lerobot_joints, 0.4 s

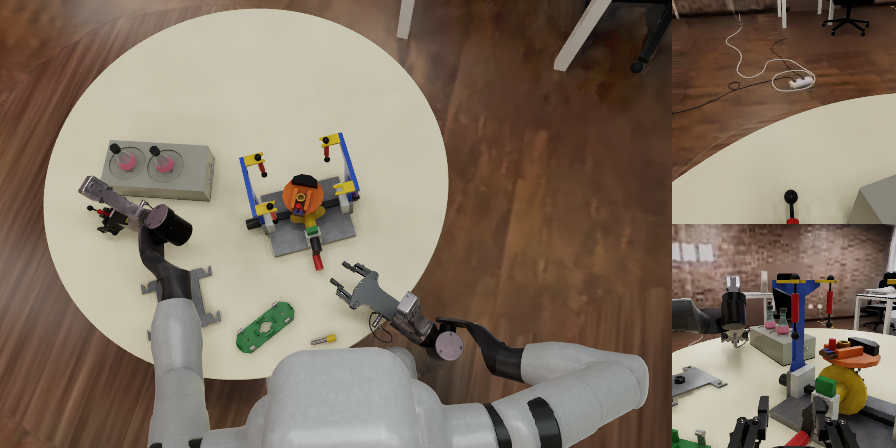R joints 16 56 -81 -108 25 -40 -22, 315 -29 127, 66 75 12, 75 -66 -1, 37. L joints -27 15 3 -59 -41 12 61, 556 517 28, 40 77 -50, 89 -46 -1, 11. Camera 63 -4 1176, 33 -2 -94, -11 -99 -2
{"right_j1.pos": 16.2, "right_j2.pos": 55.8, "right_j3.pos": -81.2, "right_j4.pos": -108.3, "right_j5.pos": 25.0, "right_j6.pos": -39.6, "right_j7.pos": -21.9, "right_grip.pos": 52, "left_j1.pos": -27.4, "left_j2.pos": 15.1, "left_j3.pos": 3.3, "left_j4.pos": -58.7, "left_j5.pos": -41.1, "left_j6.pos": 12.4, "left_j7.pos": 60.8, "left_grip.pos": 15}

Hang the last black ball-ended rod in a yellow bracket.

{"right_j1.pos": 16.2, "right_j2.pos": 55.8, "right_j3.pos": -81.2, "right_j4.pos": -108.3, "right_j5.pos": 25.0, "right_j6.pos": -39.6, "right_j7.pos": -21.9, "right_grip.pos": 53, "left_j1.pos": -27.1, "left_j2.pos": 15.7, "left_j3.pos": 2.5, "left_j4.pos": -64.0, "left_j5.pos": -42.0, "left_j6.pos": 16.6, "left_j7.pos": 63.6, "left_grip.pos": 0}
